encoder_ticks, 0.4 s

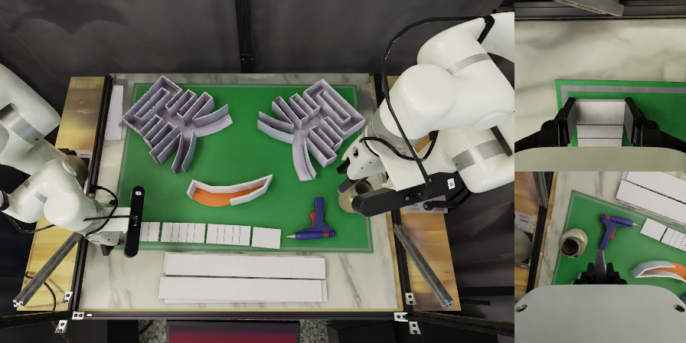R joints 19 -41 -46 2 84 -89, -101 -260 314, -3 3 -100, -29 96 4, 16. L joints -42 -19 -7 -1 26 -42, -171 347 15, 0 0 -100, 100 1 0, 54. Camera -332 -57 970, 34 1 -94, 0 -100 -1
2262,1586,1522,2070,3002,1041,16,1573,1832,1967,2041,2339,1566,54

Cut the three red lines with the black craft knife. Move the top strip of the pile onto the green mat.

2262,1438,1593,2078,3105,1011,0,1573,1832,1967,2041,2339,1566,42
